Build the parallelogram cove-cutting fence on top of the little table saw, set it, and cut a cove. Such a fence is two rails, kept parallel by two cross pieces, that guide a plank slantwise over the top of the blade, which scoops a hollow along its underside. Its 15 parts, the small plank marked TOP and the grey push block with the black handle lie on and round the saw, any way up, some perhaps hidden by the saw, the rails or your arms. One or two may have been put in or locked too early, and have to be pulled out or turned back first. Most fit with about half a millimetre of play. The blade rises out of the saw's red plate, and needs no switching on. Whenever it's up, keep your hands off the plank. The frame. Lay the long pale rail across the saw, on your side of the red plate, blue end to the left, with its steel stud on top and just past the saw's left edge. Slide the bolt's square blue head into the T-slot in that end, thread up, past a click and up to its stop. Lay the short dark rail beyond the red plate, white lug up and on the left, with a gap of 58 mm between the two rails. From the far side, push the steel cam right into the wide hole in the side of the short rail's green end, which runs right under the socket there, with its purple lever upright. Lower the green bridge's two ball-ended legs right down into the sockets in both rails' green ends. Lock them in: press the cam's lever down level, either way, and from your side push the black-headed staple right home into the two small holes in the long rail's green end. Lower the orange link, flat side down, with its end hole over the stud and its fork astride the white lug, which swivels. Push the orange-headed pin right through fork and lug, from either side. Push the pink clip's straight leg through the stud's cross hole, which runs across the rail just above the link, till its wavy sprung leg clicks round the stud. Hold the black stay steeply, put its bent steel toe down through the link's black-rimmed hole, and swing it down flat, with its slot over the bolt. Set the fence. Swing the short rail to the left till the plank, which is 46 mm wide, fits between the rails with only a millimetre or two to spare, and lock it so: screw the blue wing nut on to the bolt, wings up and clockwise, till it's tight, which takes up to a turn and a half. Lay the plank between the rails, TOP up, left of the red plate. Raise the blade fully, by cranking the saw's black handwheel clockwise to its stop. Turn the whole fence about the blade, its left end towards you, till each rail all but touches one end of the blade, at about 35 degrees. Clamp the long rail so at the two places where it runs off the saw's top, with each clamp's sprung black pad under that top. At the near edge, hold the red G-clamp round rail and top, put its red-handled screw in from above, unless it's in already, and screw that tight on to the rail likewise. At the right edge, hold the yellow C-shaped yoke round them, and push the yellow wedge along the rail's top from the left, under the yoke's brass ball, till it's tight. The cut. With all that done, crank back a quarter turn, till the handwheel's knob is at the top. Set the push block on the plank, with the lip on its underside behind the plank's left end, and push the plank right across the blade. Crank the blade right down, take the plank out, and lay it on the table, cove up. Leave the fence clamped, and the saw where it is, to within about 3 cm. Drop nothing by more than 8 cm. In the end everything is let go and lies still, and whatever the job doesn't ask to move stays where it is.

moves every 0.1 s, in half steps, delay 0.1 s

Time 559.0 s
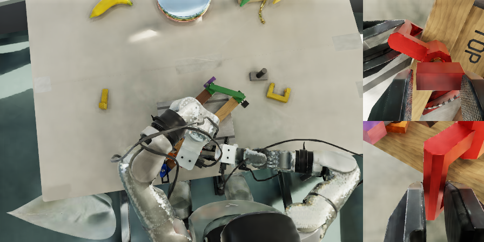C580 R516687262407534512513500599013e600652252 L512675269495599489409500542028e485615253

hold
L500498500500500500516
L500500500500500500516
L500500500500500500513
hold
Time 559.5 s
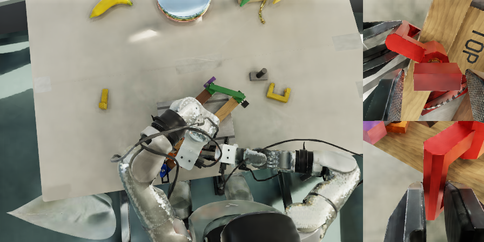C580 R516687262407534512513500599013e600652252 L511675269494599489410499543041e485615253

hold
hold
L502470502500496498500
L502440502500492498500
L502436500498478498500
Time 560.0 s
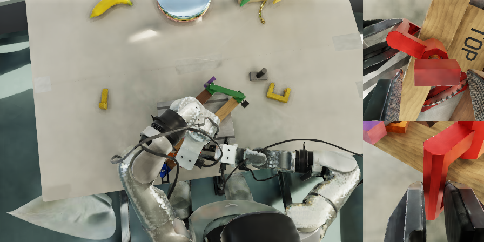C580 R516687262407534512513500599013e600652252 L512672269495599490409499542042e486614253

L500454496496464498500
L498478496496454498500
L498490496496450498500
L498498496496450498500
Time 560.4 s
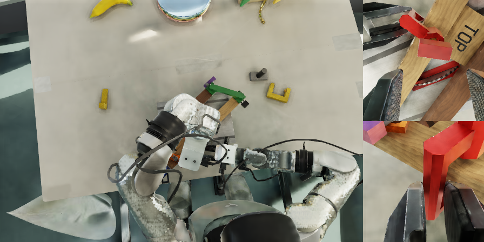C580 R516687262407534512513500599013e600652252 L512664269498599490403500523042e486607249

L498500498498452498500
L498502500498452500500
L498502500498452500500
L500502500498452498500
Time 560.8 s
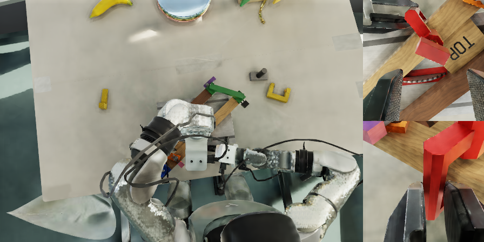C580 R516687262407534512513500599013e600652252 L511664269500599489400500496042e485604246

L498500498498452498500
L498502498498452498500
L498502500498450498500e481498486
L498502500500450500500e479500488
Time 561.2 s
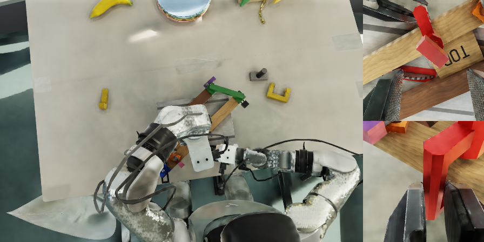C580 R516687262407534512513500599013e600652252 L511664268504599490405501469042e483602243

L500500500500452500500
L500500498498454500500
L500500500498452498500
L498502500498450498500
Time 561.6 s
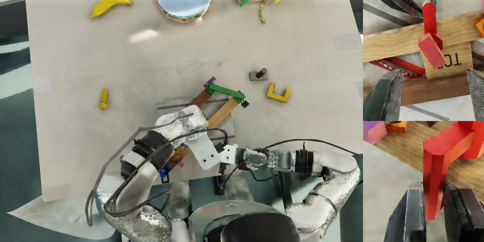C580 R516687262407534512513500599013e600652252 L511663268507599492418501443042e480602240

L498502500500452500500
L496506500500452500500e487502491
L496508500498450500500e487504495
L500512502500460498500
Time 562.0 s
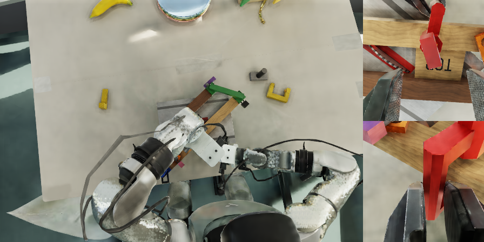C580 R516687262407534512513500599013e600652252 L510664268510599494437502423042e480600238

L502514502500470500500
L500516502500476500500
L500516502500476500500
L498512502500482500500
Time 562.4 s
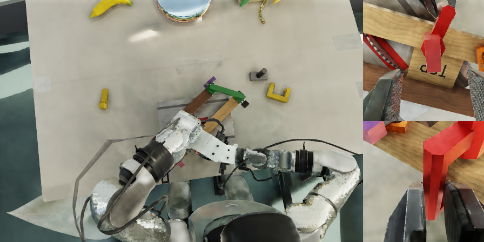C580 R516687262407534512513500599013e600652252 L510666268511599496452502412042e479601238

L498508500500490500500e494508503
L498504502e494508503
hold
hold
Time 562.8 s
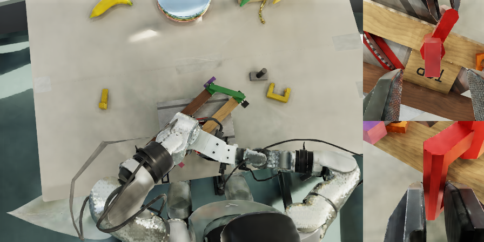C580 R516687262407534512513500599013e600652252 L511667268512599497458502409042e478601238

hold
hold
hold
hold
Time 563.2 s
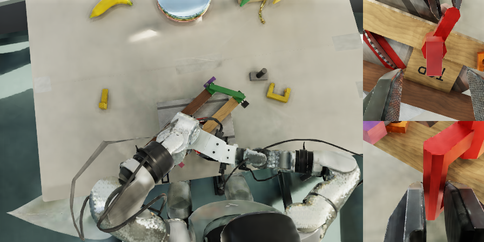C580 R516687262407534512513500599013e600652252 L510667268512599497458502409042e478601239

hold
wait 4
L502512500498500502484
L502520500498500504484
L502520500498500504490
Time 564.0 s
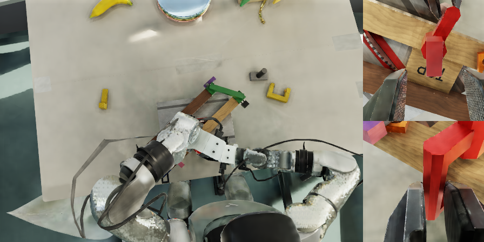C580 R516687262407534512513500599013e600652252 L510669268511599496458501409032e479602239

L502516502
L502516502500498502500
L502516500
L502516500
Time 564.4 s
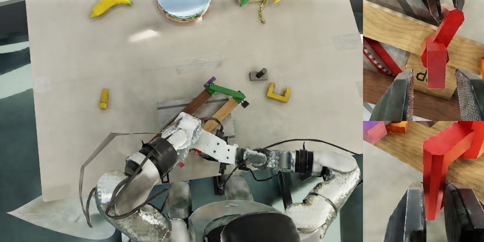C580 R516687262407534512513500599013e600652252 L511672268509600495457500410026e480603242

L502516498
L502514496
L500508498
L500504498
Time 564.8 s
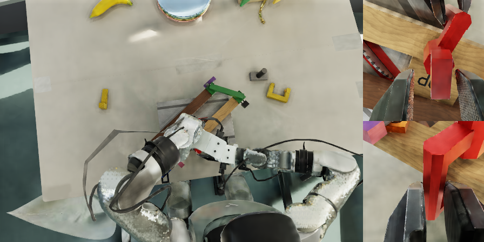C580 R516687262407534512513500599013e600652252 L511674268509600496458500409026e481604243

hold
hold
hold
L498500498500500500473
L498500498500500500473
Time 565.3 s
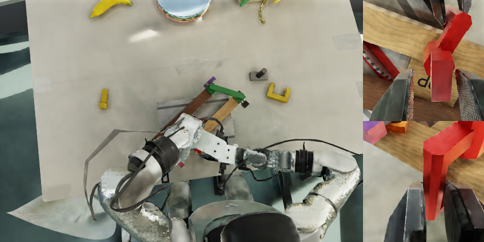C580 R516687262407534512513500599013e600652252 L511675268508600496458500409020e481604243

L498500498500500500487
L500500498500500500489
L500500500500500500489
L500500500500500500489
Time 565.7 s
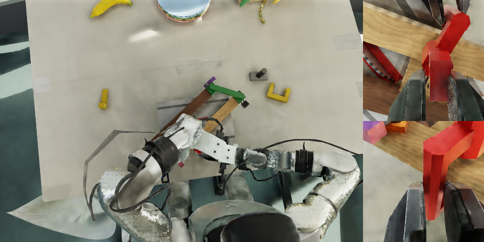C580 R516687262407534512513500599013e600652252 L511675268508600496458500409012e481604243

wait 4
L500500500500512500490
L500500500500526500490
L500500500500536500490
L500500500500538500490
L502500500500540500490
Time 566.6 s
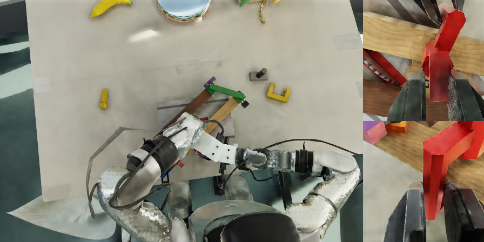C580 R516687262407534512513500599013e600652252 L511675268508600495446500416012e480604243

L502500502500540500490
L502498500502540500490
L502498500502540500490
L502498500502540500490
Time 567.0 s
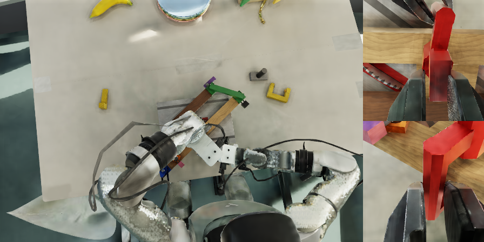C580 R516687262407534512513500599013e600652252 L511675268507600493428500430012e480606244

L502498502500540500490
L502498502500540500490
L500500500500500500490
L500500500500500500490
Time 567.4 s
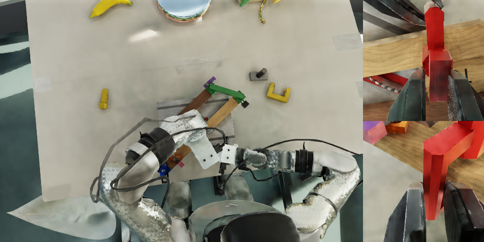C580 R516687262407534512513500599013e600652252 L511675268506599491416500446012e480607245

hold
hold
hold
L500500500500502500516
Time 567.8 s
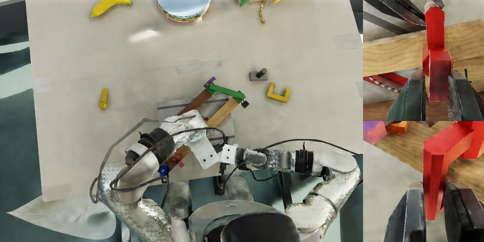C580 R516687262407534512513500599013e600652252 L511675268506599492416501445012e480607245

L500500500500502500516
L500500500500500500512
hold
hold
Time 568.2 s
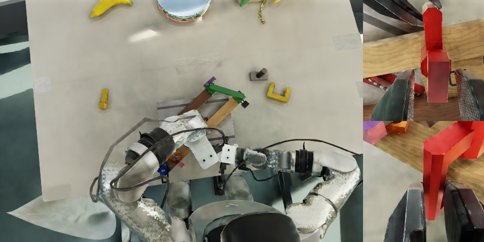C580 R516687262407534512513500599013e600652252 L511675268506599491416500446026e480607246

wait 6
R500500500500500500514
R500500500500500500512
R500500498500500500509
hold
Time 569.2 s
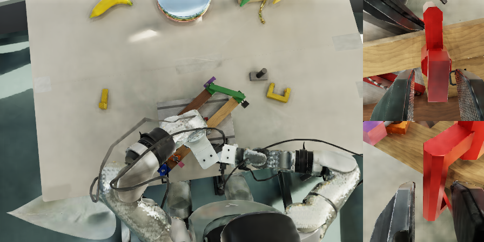C580 R516687262407534512513500599023e601651251 L511675268506599491416500446026e480607245

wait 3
R526490497 L498470504500498500508
R553478494498502498500 L495440506500496498508
R541480492 L500450504
R538486502496512502500 L484468516499484492500
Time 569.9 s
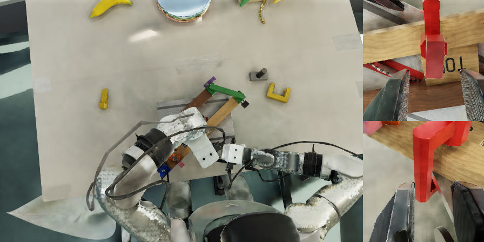C580 R522685263408536514515499599023e604647248 L510669269506600493417501444033e479606243

R548492517494526499500 L467478531499470490500
R559496531494538499500 L455480541502460486500
R551498534496540500500 L451490543502456486500
R546502535496542500500 L451494543502456484500
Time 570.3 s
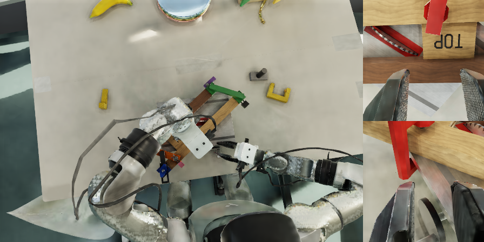C580 R531684266411537527530501595023e609642243 L504665275513599496428507431033e475606241

R548504535494544499500 L451492543502456484500
R550506536494544499500 L451492541502456484500
R552506536494544499500 L452492539502456486500
R554508536494544497500 L452496535502454486500
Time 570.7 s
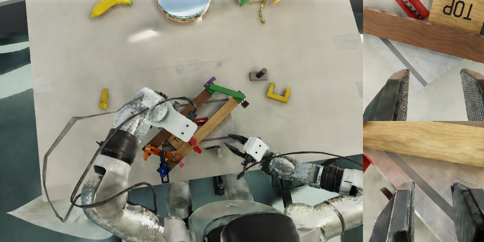C580 R539684272421538549554502584023e611640239 L495663282521598503449513415033e471609240

R554510536492544497500 L454496533504454484500
R554512536492546497500 L455498529504454484500
R556514536494546497500 L455498527504456484500
R556514536494546497500 L453498525502456484500
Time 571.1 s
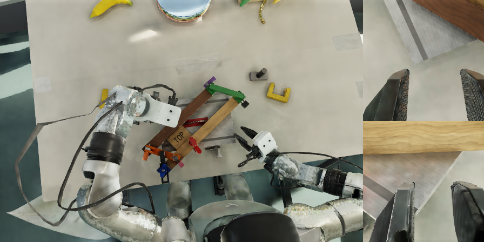C580 R548685279438540567574503567023e612639237 L487662287527595512476519405033e468611238

R558516536494544497500 L453498523502456484500
R558518536494544497500 L455498521504454484500
R558520536494546497500 L456500519504454484500
R558522536494546497500e500524498 L456502517504454484500
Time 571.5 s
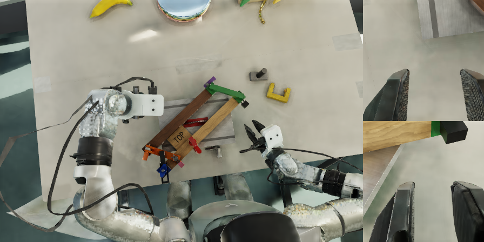C580 R557687285457543580589504545023e612641237 L479662291531592522504522402033e466613236

R560524537494546497500e498528498 L454502517504454484500
R562524539496546496500 L454502517504456484500
R560518543499544494500 L454502519502456484500
R562524539497546494500 L454502519502454484500
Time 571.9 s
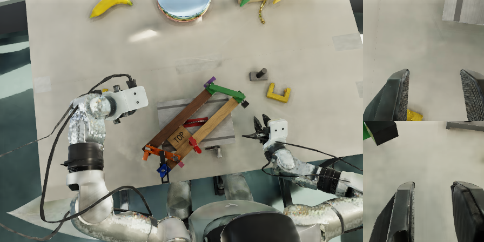C580 R566691291480546587598504520023e611645238 L471662294532589533532523408033e464615234

R564522539496546496500 L454500519504454484500
R564522539496546496500 L454504517504454484500
R564520539496546496500 L452506515503454486500
R562520537496546496500 L454510515504456484500
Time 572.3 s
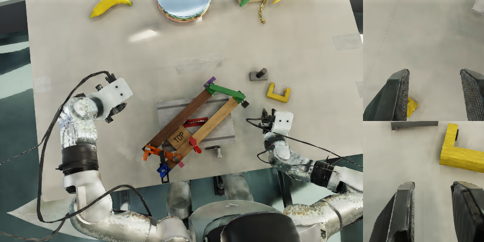C580 R575695297505548587600503493023e609650240 L462663296528586543557521421033e463616234

R564520537496546496500 L454514513506456485500
R548512525498532496500 L455524511506454485500
R529504513500516496500 L457528509506456485500
R515498506502506498500 L455544503504456484500
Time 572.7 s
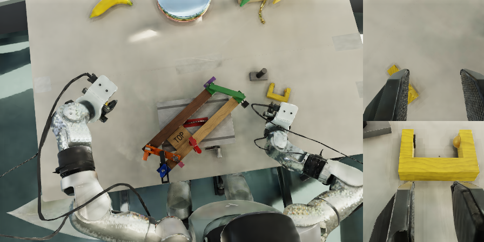C580 R582698302524550583596501472023e606654243 L454666298522583552578517439033e461619233

R508498503 L456552499506454485500
R506498503 L458560495505456487500
R506500503 L464566494505460487500
R504498502 L478548498505472488500
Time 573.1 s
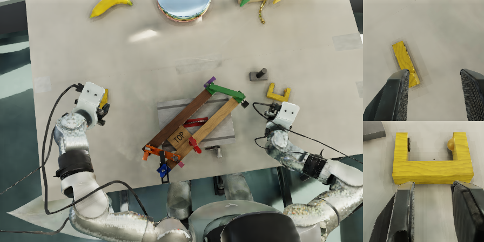C580 R583698303526550583595501470023e606654243 L446677297513581558592511463033e459623232

L476544499507472489500
L476544499507472491500
L472548495505472490500
L482524502507482495500e493526493
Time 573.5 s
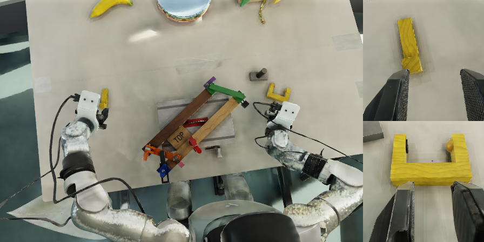C580 R584698303526549583595500470023e606654243 L442687295508579560598506480033e458628233

L484518502506486497500e493526493
L484516502504486498500
L484516502504486498500
L486518500502488496500
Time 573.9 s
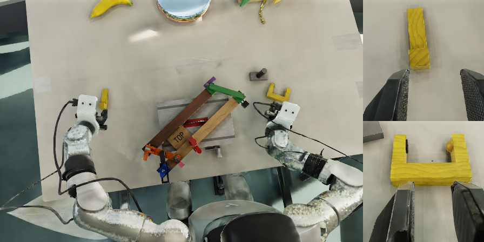C580 R584698303526549583595500470023e606654243 L440692295504578563599503489033e457632232

L486516498502488496500
L486512498502490498500
L486512497502490498500
L486514497502490498500e495522491
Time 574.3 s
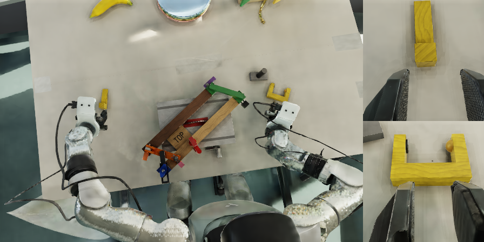C580 R584698303526549583595500470023e606654243 L439694295502577563600501494033e457634232

L486514497502490498500e495522489
L490504501
L491492505
L496498500
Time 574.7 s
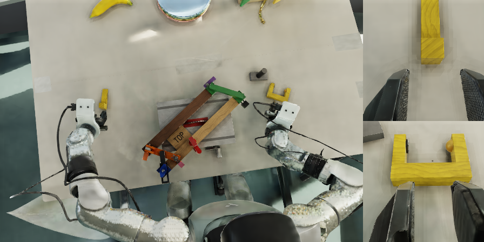C580 R584698303526549583595501470023e606654243 L438696295501576564600500499033e457637231

L494502497
L496502496
L494502495
L496502496
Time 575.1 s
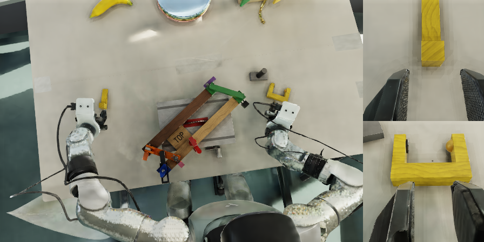C580 R584698303526549583595501470023e606654243 L438696295501576565600500499033e457637231

L496502498
L496500498
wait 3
R500500500500500500540
R500500500500500500540
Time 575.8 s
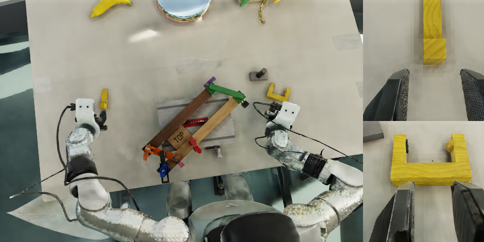C580 R584698303526549583595500470030e606654243 L437696294500577564600500499033e457637231

R500500500500500500540
R500500500500500500524
R500500500500500500512
hold
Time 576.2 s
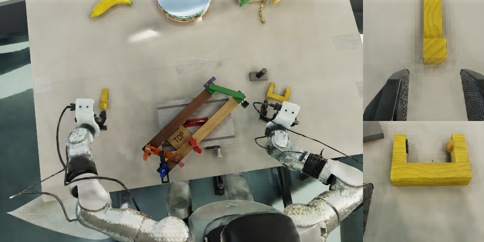C580 R584698303526549583595500470079e606654243 L437696294500577564600500499033e457637231

hold
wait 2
R503510508
R506520517
R512526521
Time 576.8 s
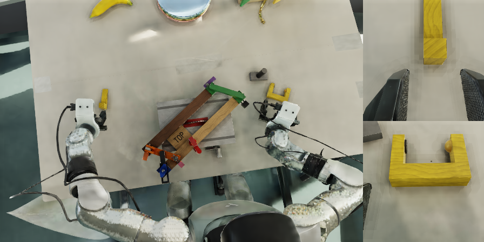C580 R584699303527549583595500469080e606654243 L437696294500577564600500499033e457637231

R510524521498500500500
R508520515
R507516513
R505516511
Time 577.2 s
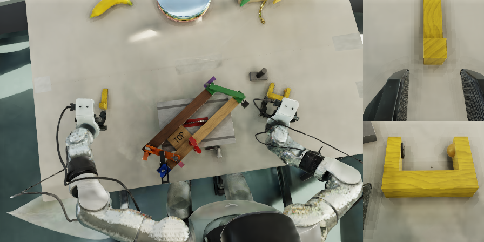C580 R586702307526549583595499470080e604656244 L437696294500577564600500499033e457637231

R505514511
R505512513
R505512513
R503510510
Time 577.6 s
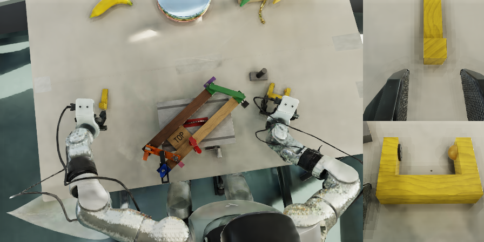C580 R586704309526549583595499470080e604657245 L437696294500577564600500499033e457637231

R501508506
R502504504
R500504502
hold
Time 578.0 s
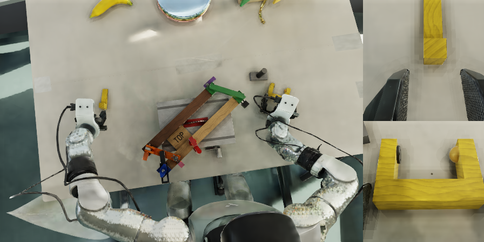C580 R587704310526549583595499470080e603657245 L437696294500577564600500499033e457637231

R500502500498502500460
R498502500498502502460
R500502500500502500460
R500502500500500500460
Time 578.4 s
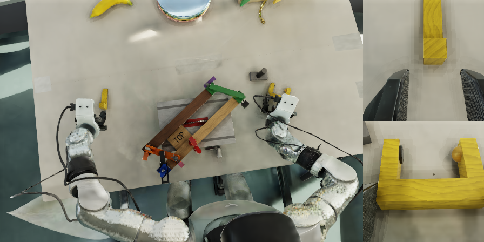C580 R586704310526549583595499470069e603657245 L437696294500577564600500499033e457637231

R500502500500500500460
hold
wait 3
R501474492503496494490
R502446486505492490490
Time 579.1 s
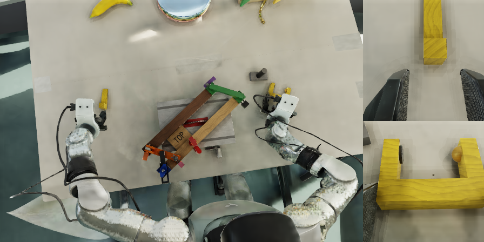C580 R587704310527549583595499470069e603657245 L437696294500577564600500499033e457637231

R497438475510482481490
R491444469515474473490
R492452463517470470490
R494454461519470470490
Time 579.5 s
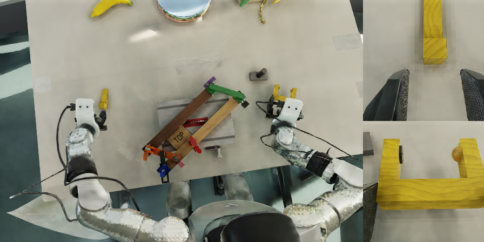C580 R588695306524542588597488479069e607651242 L437696294500577564600500499033e457637231

R492458463521472470490
R488462464519470470490
R485468468519470470490
R485472472519470470490
